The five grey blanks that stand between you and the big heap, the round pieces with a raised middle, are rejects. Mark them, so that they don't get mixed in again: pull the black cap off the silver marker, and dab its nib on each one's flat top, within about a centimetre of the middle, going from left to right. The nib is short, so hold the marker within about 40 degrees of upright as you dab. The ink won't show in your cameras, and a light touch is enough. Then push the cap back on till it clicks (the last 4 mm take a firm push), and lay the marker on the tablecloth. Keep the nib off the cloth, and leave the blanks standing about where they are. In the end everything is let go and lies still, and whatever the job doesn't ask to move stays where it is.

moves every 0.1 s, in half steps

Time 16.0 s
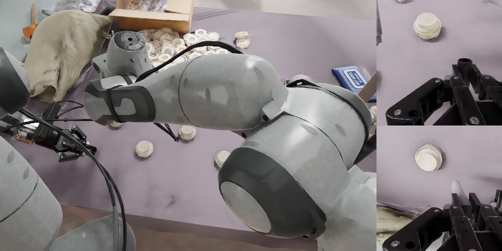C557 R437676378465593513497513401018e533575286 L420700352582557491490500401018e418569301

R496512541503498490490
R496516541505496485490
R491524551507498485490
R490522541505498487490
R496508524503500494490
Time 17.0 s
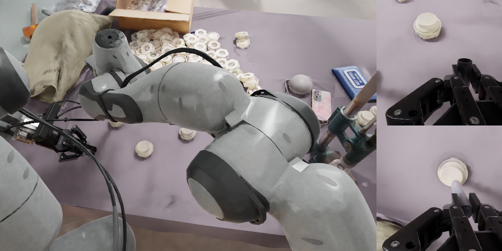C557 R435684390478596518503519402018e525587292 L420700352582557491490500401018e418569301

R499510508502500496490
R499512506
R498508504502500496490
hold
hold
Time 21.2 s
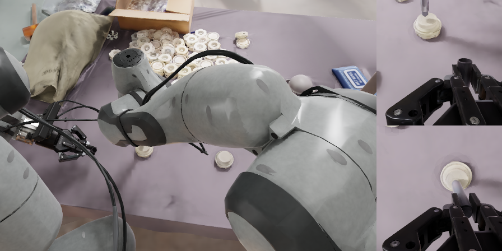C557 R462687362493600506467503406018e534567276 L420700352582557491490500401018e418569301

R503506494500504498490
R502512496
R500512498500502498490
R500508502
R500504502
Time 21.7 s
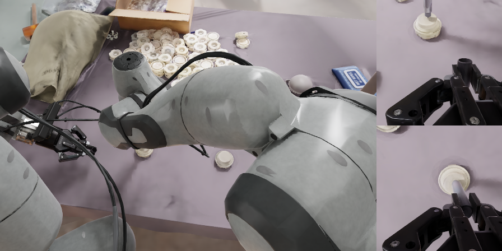C557 R463688361494600506465503406018e535567276 L420700352582557491490500401018e418569301

R500504502
R500504502
R500504502
R500504502
R500504502
R500504502
R502494504500502500490
R507484505
R532480517500508500490
R555478527498512500490
R563484528498512500490
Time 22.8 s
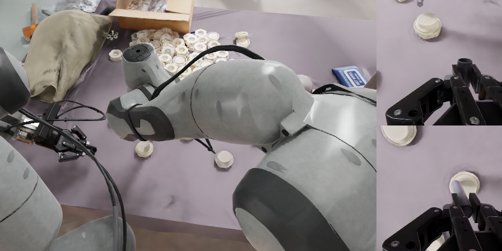C557 R471685366495600506458503409018e537566276 L420700352582557491490500401018e418569301

R559490527498510500490
R554494523498510500490
R557494527498510500490
R559496529498510500490
R559496527498512500490
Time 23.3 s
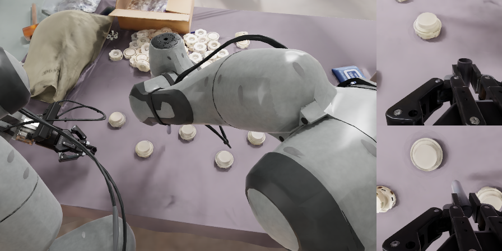C557 R486685374496600505449502414018e541565278 L420700352582557491490500401018e418569301

R557498525498512500490
R548500522498508500490
R536504515498506500490
R527506511500506502490
R521504512500506502490
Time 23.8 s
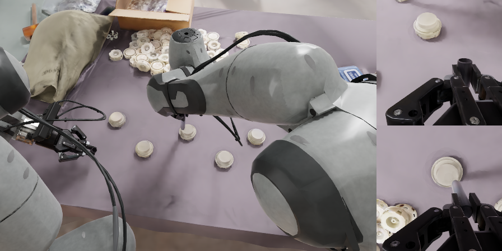C557 R497686378497600504443502418018e543565280 L420700352582557491490500401018e418569301

R517502510
R513500507
R511500507498502500490
R509500505
R504504504500502500490
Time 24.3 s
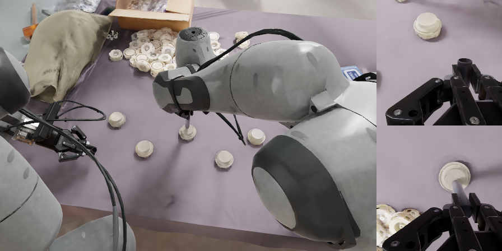C557 R501687381497600504441501419018e544565281 L420700352582557491490500401018e418569301

R502508502500502500490
R502510502
R500504502
R500504500
R500504500
R500504500
R500504500
R500504500
R500504500
R500504500
R502494498500502502490
R506484495
R528480475500506500490
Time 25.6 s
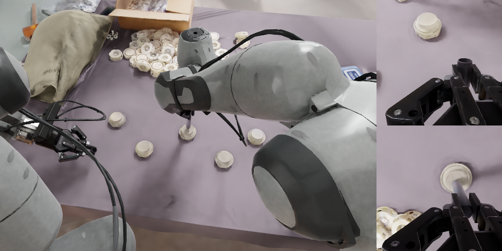C557 R503687380497600504439501421018e545565280 L420700352582557491490500401018e418569301

R546478455500508500490
R551484449500508500490
R548488451500508500490
R550494453500510500490
R550496453500508500490
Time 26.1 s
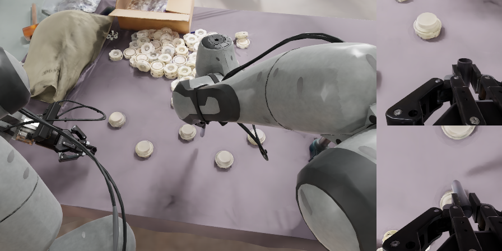C557 R516684369498600503433501426018e553558271 L420700352582557491490500401018e418569301

R550496451500508500490
R550498451500508500490
R550500455500508500490
R544502460502508500490
R533504469
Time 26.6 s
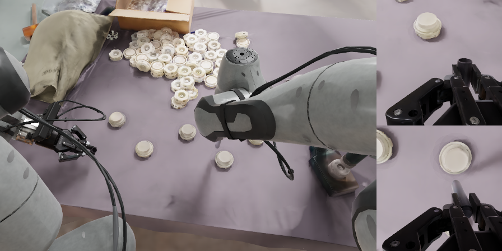C557 R527685359498600503428500431018e561554263 L420700352582557491490500401018e418569301

R524504474500504500490
R520504480
R517500486500504500490
R513500485
R511500487
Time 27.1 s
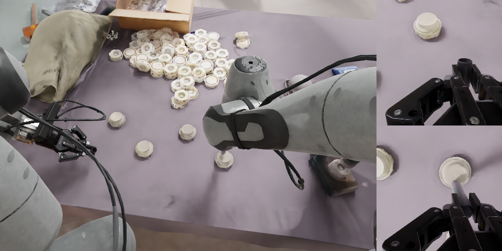C557 R533686353498600503426501433018e564553260 L420700352582557491490500401018e418569301

R509498491
R507502493500502500490
R504508496
R504510496
R500506500
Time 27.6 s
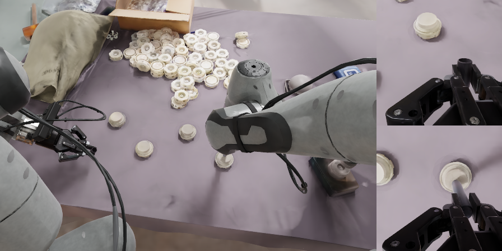C557 R534688352499600503425501434018e565553260 L420700352582557491490500401018e418569301

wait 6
R504492502500502500490
R506484503500504500490
R526480524500508500490
R542478542498510500490
R553482555498510498490
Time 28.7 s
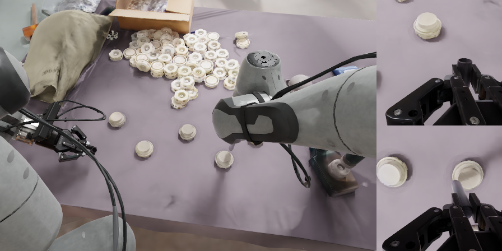C557 R541685358499600503421501439018e565553261 L420700352582557491490500401018e418569301

R527490534
R523496530498506500490
R536498537498510500490
R553496555498510500490
R529496535
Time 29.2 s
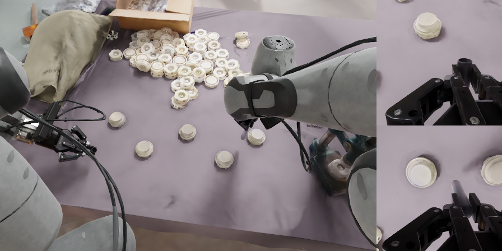C557 R551685368500600501417500445018e563555268 L420700352582557491490500401018e418569301

R516500525498504500490
R520502524500508500490
R529504531500508500490
R521504526
R512500517498502500490
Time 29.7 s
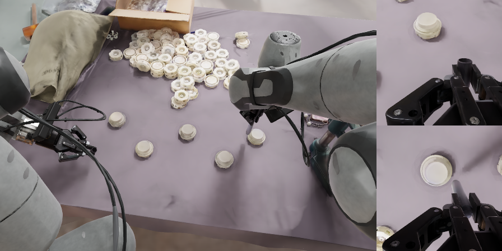C557 R556686374500600501414501449018e562557273 L420700352582557491490500401018e418569301

R511498515
R511498513498504500490
R507498511
R503502508
R503506506500502500490
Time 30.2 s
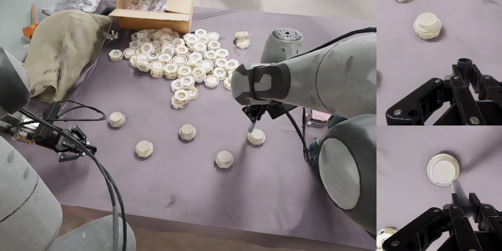C557 R559687377500600500413500450018e561558276 L420700352582557491490500401018e418569301

R502510504
R500504504
R496498502
R496494502
R496494500
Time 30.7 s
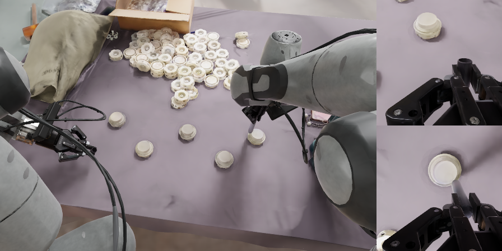C557 R559689377501600500413501451018e560559277 L420700352582557491490500401018e418569301

R498494500
hold
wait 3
R502494500
R502488500
R514484497
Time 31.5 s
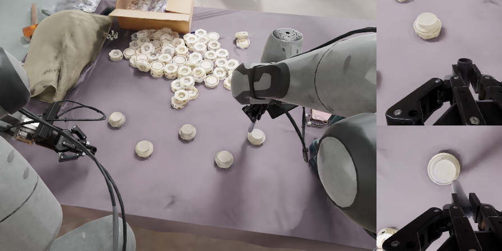C557 R559687377500600500413500451018e561559276 L420700352582557491490500401018e418569301

R522486496
R526490494
R516494495
R512498495
R514502497
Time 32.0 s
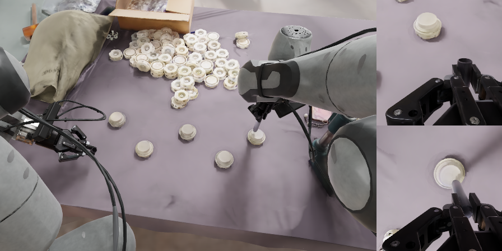C557 R563685376500600500413500451018e563558274 L420700352582557491490500401018e418569301

R518504496
R518504498
R512502499
R504502500
hold
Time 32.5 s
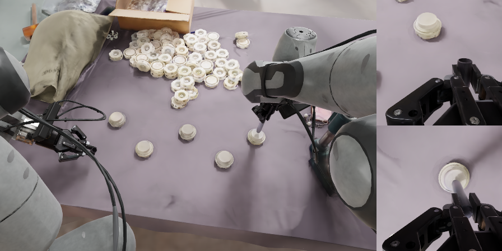C557 R566686376500600500413500451018e563558274 L420700352582557491490500401018e418569301

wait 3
R502504500
R502508500
R502510500
R500510502
R500508502
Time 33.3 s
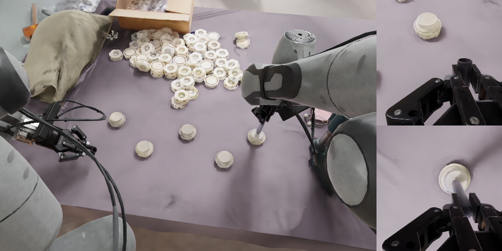C557 R566687376500600500413500451018e563558275 L420700352582557491490500401018e418569301

R500508502
R500510502
R500514500
R500500500
R500500500
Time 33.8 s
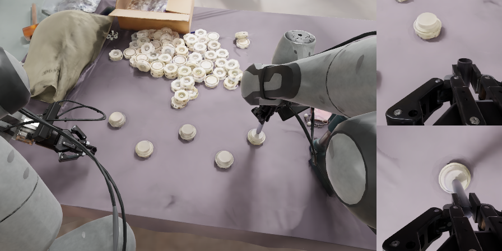C557 R566688376500600500413500451018e563558275 L420700352582557491490500401018e418569301

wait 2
R498468500
R494436499
R494444499
R500480496
R504514500
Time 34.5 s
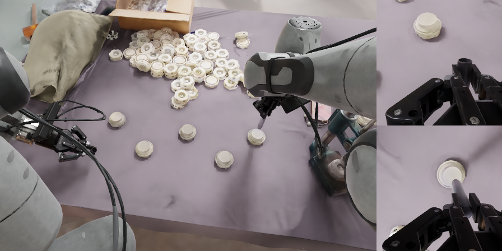C557 R565679375500600500413500451018e565556270 L420700352582557491490500401018e418569301

R500508504
R500496502
hold
hold
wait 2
R480502506502496502490e496502502
